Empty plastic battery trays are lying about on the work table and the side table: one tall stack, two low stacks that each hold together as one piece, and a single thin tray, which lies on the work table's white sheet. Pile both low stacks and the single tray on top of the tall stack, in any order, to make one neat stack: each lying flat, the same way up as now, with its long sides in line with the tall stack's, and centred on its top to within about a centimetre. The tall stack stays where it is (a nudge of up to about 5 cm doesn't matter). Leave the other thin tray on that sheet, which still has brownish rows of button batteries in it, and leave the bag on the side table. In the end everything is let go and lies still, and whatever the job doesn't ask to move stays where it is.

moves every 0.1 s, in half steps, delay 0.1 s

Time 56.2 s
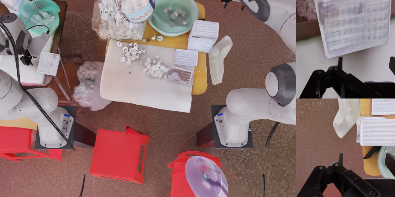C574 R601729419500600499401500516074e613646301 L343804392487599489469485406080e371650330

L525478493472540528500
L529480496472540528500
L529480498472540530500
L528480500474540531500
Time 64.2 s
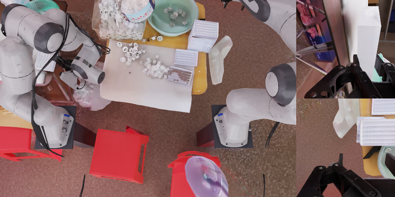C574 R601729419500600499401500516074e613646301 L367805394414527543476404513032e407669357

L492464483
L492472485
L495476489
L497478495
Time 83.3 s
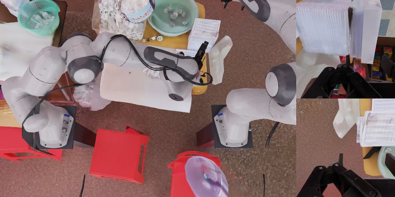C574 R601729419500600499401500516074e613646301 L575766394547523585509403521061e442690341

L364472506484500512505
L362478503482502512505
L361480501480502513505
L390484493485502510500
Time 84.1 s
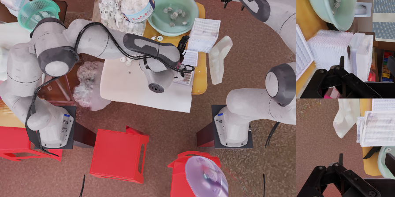C574 R601729419500600499401500516074e613646301 L549761397544536582516407532075e425670340

L394480492485502508505
L388482491485502510505
L378482489483500510500
L399484488487500508500
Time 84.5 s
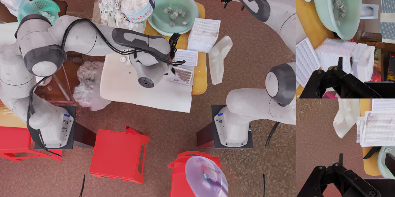C574 R601729419500600499401500516074e613646301 L538760399543542579519409538080e417663338

L395480488486500510506
L391482487486502510506
L381482488484502512505
L400484490488502513500
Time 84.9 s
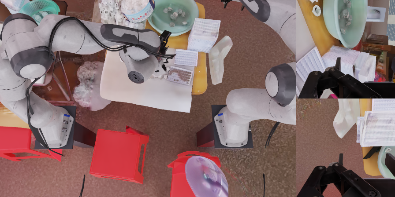C574 R601729419500600499401500516074e613646301 L527759399542549577520413544086e410657334

R495506495 L394482490488502513500
R489512488 L391482487486502514500
R484518484 L381484488484504514500
R486514486 L401482488486502512500
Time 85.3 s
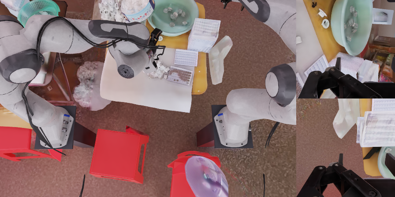C574 R601730419500600499401500516074e613646301 L516758400540555573524417550086e403653329

R477522479 L397482488486502512500
R468528471 L393482485486502512500
R460536464 L387484483484504512500
R450546455 L379484486484504512500
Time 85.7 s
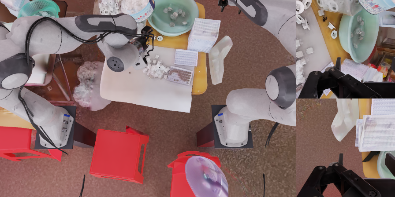C574 R598733416501600499401501516074e612646299 L504757401537562569527422556086e397650323

R443552448 L377482485482504512500
R445550448 L387482483484502512500
R443552444 L388482481486502510500
R441554444 L390482481486504510500
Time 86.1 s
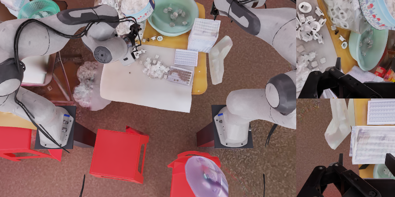C574 R591740410502600499401502516074e612647295 L490757402533570563531429563086e391647316

R452542453 L408484479489504507500
R454542453501500504500 L408484481489504507500
R452542453 L408484479491506507500
R453548457 L410484476489506507500
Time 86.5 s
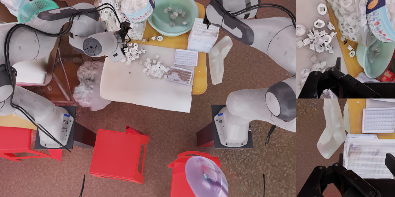C574 R584748403501600499401501515074e612648292 L477756402529576558534435568086e386646309

R457552460 L414484476491506505500
R468554469 L425482476492506503500
R475554476 L433484477494506503500
R482556485 L443486476495504503500
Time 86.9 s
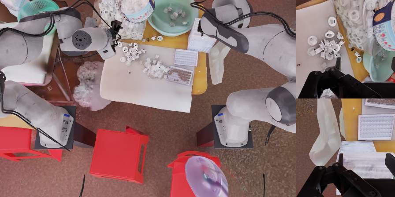C574 R579755398501600500401501515074e611648290 L467756402528580553536441572086e379646305

R485558492 L451488477495504505500
R486556496 L465488479
R486554498 L476488481
R487540506 L482488483
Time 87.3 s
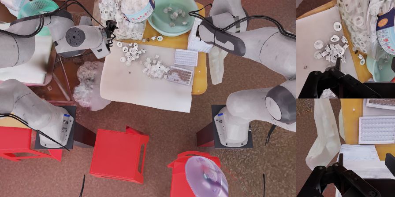C574 R579763397501600501401501515074e611648292 L462756401527582550537443573086e374646303

R488530515 L484490484
R489516521 L484492486
R493510525 L484490486
R495504524 L485490488
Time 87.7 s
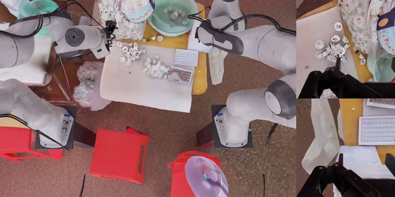C574 R578767398500600501401500515074e611647296 L462756401527582550538443573086e373646303

R496500528 L485490488
R496498530 L485490488
R496498530 L485490488
R498500532 L485490488
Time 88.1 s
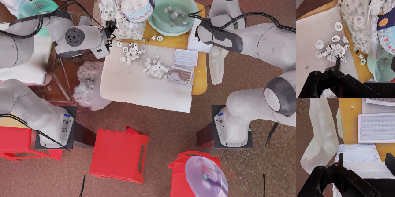C574 R578767399500600501401500516074e610647297 L461756401527583550538444573086e373646303

R500502532 L485490488
R500502528 L489492490
R499502524 L493494493
R500500518 L497498495
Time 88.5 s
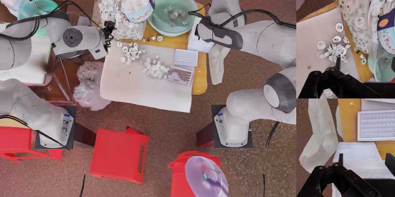C574 R578767402499600501401499516074e610647300 L460754399527582550539443573086e371646301

R500500516
R500498516
R500498516
R500498516
R500500514
R500500514
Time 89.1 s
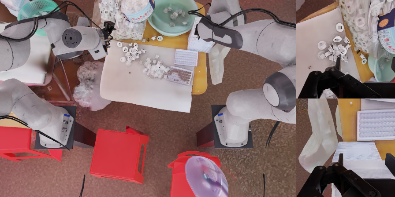C574 R578767402499600501401499516074e610646301 L460754399527582550539443573086e370647300

R500500512
R501500510
R499500508
R499500506
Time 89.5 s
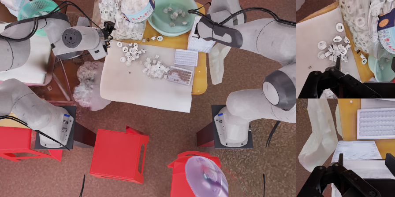C574 R578767403499600501401499516074e610646301 L460754399527582550539443573086e370647300

hold
hold
hold
hold
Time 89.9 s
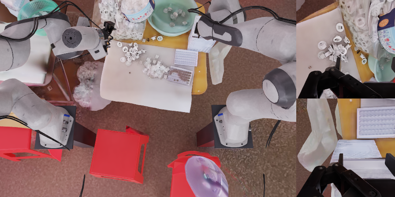C574 R578768404499600501401499517074e610646303 L460754399527582550539443573086e370647300

hold
hold
R501498496
R498498484498494500500
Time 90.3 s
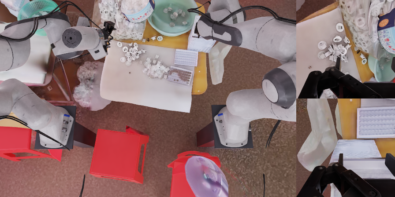C574 R578768404499600500401499516074e610646303 L460754399527582550539443573086e370647300

R498496473500490500500
R488496454500480500488
R480494439500470500488
R468494425502460500472
